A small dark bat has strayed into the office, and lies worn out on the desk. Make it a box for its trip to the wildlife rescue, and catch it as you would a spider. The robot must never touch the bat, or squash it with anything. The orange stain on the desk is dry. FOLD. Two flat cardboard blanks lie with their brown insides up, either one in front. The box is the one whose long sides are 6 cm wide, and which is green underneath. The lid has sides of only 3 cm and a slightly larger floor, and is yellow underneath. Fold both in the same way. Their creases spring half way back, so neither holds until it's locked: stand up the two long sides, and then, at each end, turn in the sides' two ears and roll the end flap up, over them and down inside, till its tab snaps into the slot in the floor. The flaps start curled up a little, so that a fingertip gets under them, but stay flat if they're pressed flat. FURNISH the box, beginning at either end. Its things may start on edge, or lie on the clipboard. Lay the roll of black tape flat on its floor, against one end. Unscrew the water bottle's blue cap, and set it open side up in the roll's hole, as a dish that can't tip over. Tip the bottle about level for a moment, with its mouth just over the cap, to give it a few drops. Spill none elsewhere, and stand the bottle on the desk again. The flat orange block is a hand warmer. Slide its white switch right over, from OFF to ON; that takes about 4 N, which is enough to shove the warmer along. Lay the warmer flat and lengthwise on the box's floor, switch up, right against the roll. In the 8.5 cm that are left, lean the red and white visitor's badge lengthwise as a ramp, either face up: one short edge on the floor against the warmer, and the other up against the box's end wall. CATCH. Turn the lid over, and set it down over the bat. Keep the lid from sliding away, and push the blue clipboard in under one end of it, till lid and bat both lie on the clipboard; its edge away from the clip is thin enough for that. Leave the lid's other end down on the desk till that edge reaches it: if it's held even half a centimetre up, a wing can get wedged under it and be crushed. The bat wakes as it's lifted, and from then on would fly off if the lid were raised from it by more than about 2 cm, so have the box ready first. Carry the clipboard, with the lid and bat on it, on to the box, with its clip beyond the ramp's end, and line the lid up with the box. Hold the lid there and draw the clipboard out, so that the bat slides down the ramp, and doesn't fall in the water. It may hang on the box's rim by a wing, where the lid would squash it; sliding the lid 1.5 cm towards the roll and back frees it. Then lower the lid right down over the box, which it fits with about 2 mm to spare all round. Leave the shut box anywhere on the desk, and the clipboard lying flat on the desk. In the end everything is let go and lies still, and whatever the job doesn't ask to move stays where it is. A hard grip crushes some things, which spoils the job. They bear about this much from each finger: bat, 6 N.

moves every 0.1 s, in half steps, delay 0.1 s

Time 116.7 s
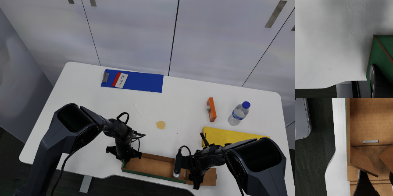C559 R548729297502600499521501598035 L476733313497597477598498481008

R487500507
R491454504
R491410504
R492422501500544500491
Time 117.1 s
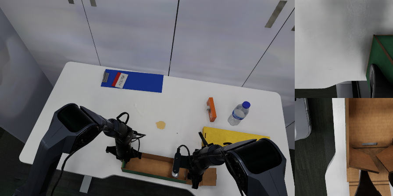C559 R546726298502600499520500598034 L476733313497597477598498481008

R495458495498588500491
R499488492496622503487
R499494494496634503491
R499496494496636503488
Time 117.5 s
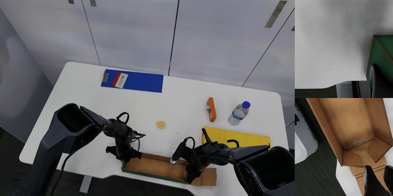C559 R545719299501600499562500578019 L476733313497597477598498481008

R499496494496638503492
R499496494496594503500
R499496494498548500500
R499496494498514500500
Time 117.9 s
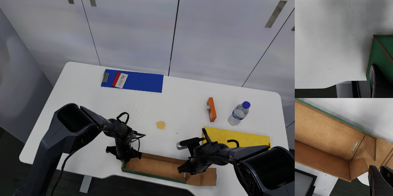C559 R544719299499600499597501524009 L476733313497597477598498481008

R499496494
R499496494
R499496494
R499496496
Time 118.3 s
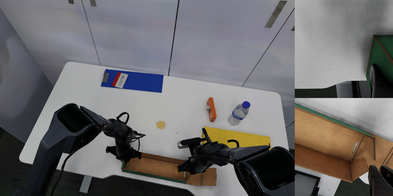C559 R544718299499600499598501520009 L476733313497597477598498481008

R499498496
hold
hold
hold
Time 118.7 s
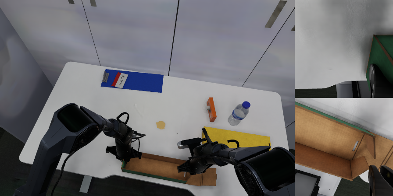C559 R544718298499600498598501520009 L476733313497597477598498481008

R500500500500546500491
R500500500498590500491
R529500494496578511500
R559498489494542522500
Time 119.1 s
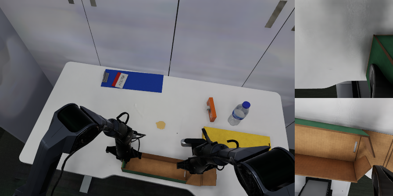C559 R543718298498600497600502494000 L476733313497597477598498481008

R558498493496514521500
R561498499498502523500
R569498499501498524500
R564498496500496522500
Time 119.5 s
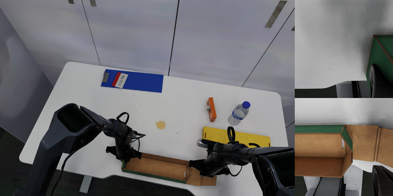C559 R553717296486599494597513480000 L476733313497597477598498481008

R563506490499496527500
R569516487500496531500
R556518485499494527500
R549534489503496528500
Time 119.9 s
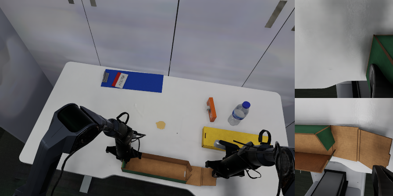C559 R564718294471595493594527480000 L476733313497597477598498481008

R549548493506496531500
R538540497505496526500
R517552503507498527500
R497568505508498533500
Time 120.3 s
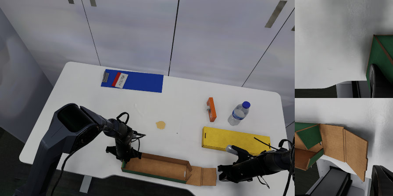C559 R571724293456590495589542481000 L476733313497597477598498481008

R493556505507498527500
R473528509506498521514
R450506514506498519506
R441476513505498517506
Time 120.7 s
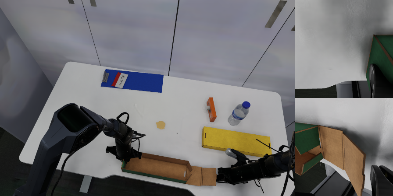C559 R569731293444583497582554482006 L476733313497597477598498481008

R443454511503498516500
R443444509503498516521
R436442506501500518518
R432464507502500520527
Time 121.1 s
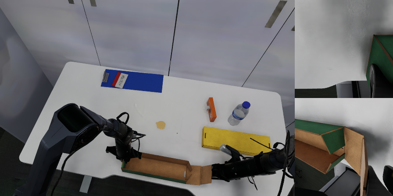C559 R560725296438579499578561485023 L476733313497597477598498481008

R430484509502500520520
R427508512503500514505
R424524508500500508500
R436522506496500489500
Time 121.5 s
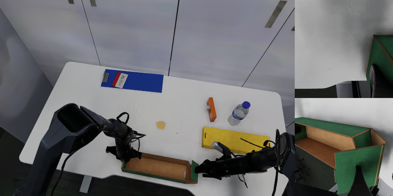C559 R549722298432573500573567485044 L476733313497597477598498481008

R454514505494500471500
R468510504492500459500
R476506503491502455500
R480508502491502455495
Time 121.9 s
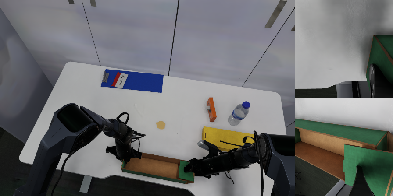C559 R541724299444583498582555484043 L476733313497597477598498481008

R484510501491502453495
R486512503491500453495
R487512509493500452500
R496518509495500452492
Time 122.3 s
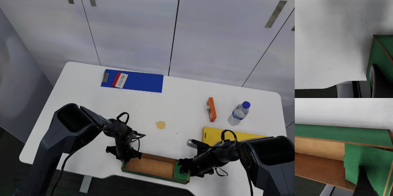C559 R537726299467594492593531481037 L476733313497597477598498480008

R501522508496500456493
R504520509498500468500
R505522507500500480482
R509522506499502486483
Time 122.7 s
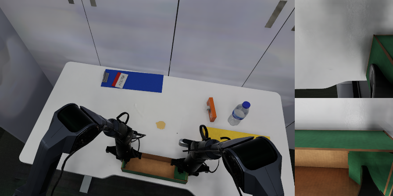C559 R537728299488599489598509481026 L476733313497597477598498480008

R505522507500500488491
R501524506500498490500
R503522506500498492500
R501518506
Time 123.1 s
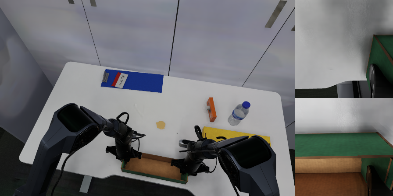C559 R538730299495599487598503480014 L476733313497597477598498480008

R499514506
R499510506502498498486
R499510506502498498486
R497510507502498500492
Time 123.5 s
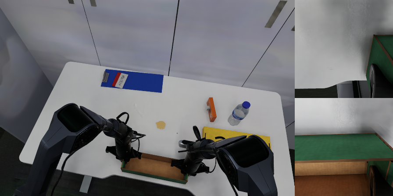C559 R539731298497599487598501480008 L476733313497597477598498480008

R497510505502498500492
R497508505502498500492
R497508505
R497508505
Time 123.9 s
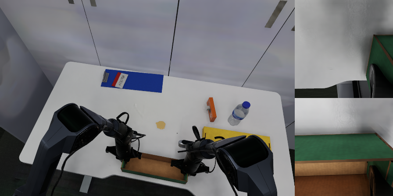C559 R539731299497599487598500480008 L476733313497597477598499480008

R497508505
R497508505
R497508505
R497508505
R497508505
R497508505
R497508505
R497508505
R497508505
R497508505
R497508505
R497508505
R497508505
R497508505502500502522 L500500500500500500523
R497508505502500502522 L500500500500500500523
R499508504502500502516 L500500500500502500515
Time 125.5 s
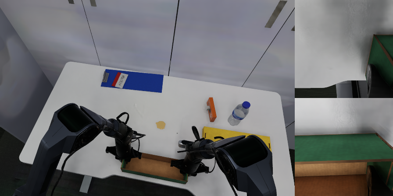C559 R538732298497599486598500480021 L476733312497597477598499482022

R499500506
R499496506 L499498504
R501496504 L499498504
hold
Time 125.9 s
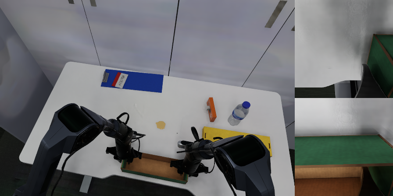C559 R538732299497599487598500481030 L476733312497597477599499483029

R502452502 L498454502
R502408502 L498408502
R520420510508498499500 L472416515500492500500
R541458513514494497500 L444450527500482502500
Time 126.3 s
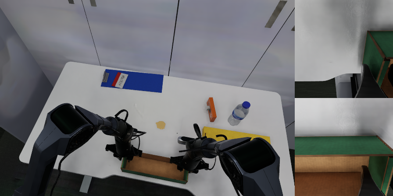C559 R537724302495599491598503481030 L477726313498597478598497481029

R556488518518492497500 L421480535499474504500
R544498516516494497500 L436492526499480504500
R541496525520492498500 L440490530501480504500
R547496532524490499500 L435490535503478504500
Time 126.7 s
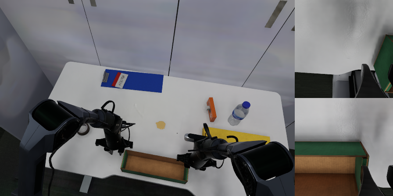C559 R544721304496600499599504483030 L467722319499597477600499492029

R556494536527490501500 L424490541504474501500
R542494529520492500500 L441490532504478501500
R542494529520492500500 L443490533506480501500
R547496534524492499500 L438490538508478500500
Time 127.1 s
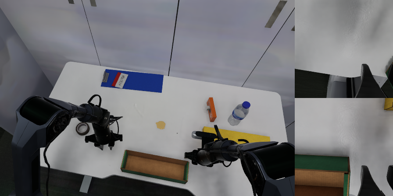C559 R551721309495599512599506487030 L457722324501598478600500505029

R556496538528490499500 L427490544508474500500
R542494529522492498500 L444492535506480501500
R542494529522492500500 L444492535508480500500
R547496532522492500500 L438490540510480500500
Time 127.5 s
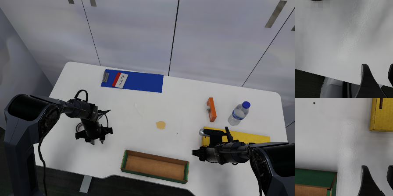C559 R558721315495597525599508492030 L447721330503598481599501517029

R554496539527492501500 L426490549513476502500
R539500525518494501500 L442490537511482502500
R539502523518496501540 L444490539511482502500
R544502526522494500540 L440488548513480502500
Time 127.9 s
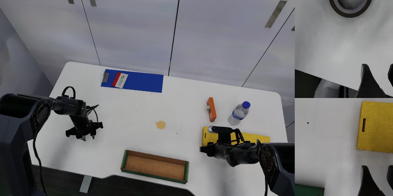C559 R566720322493592538600509496037 L437721334503599485596501528029

R553500533527492501540 L427486557515478501500
R537500524518494501536 L444488547515482501500
R535500524518494501522 L443488545515484501500
R540500529522492500508 L436488551515484503500
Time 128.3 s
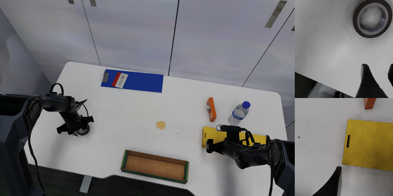C559 R574720327492587549600510498095 L427720340504599490592500538029

R548498538529492501500 L426488559517480503500
R537496532523494502500 L441490546513486504500
R542494537527492501500 L466494527509492502500
R551494545533490500500 L486498511
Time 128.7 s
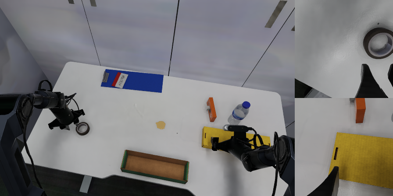C559 R581720332491580559599510502099 L417719347503600497589499546029

R544494538529492501500 L493500507
R547492542533492500500 L495500507
R549492546536490499500 L495500507
R539492535530492498500 L495500507
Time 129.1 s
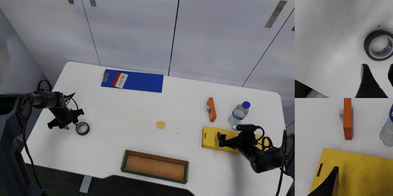C559 R589720339488569572599510507099 L417719348503600498589499546030

R537492532530492498500 L497500505
R532492529528492499500 L497498505
R534492528528492499500
R522494520520492498500
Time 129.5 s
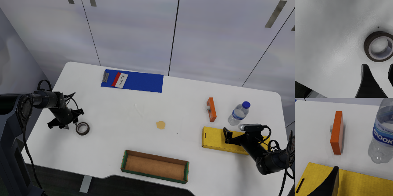C559 R596720345487556582599508511099 L417719348503600498589499546030

R517494517518492499500
R515494515518494497500
R515494513516494497500
R512494512514494497500
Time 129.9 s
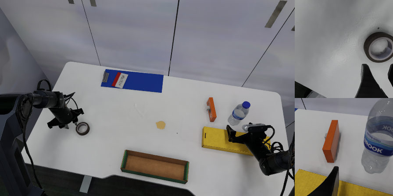C559 R600720348485548586599505514099 L416719348503600498589498546030

R512496512514494499500
R512496510514494499500
R512496510514496499500
R507494507510496498500
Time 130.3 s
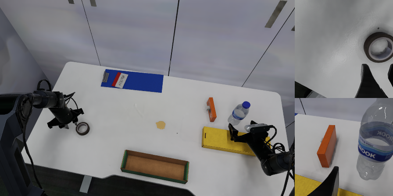C559 R603720350484542589599503516099 L416719348503600498589498546030

R503496504506496499500
R500496502
hold
hold
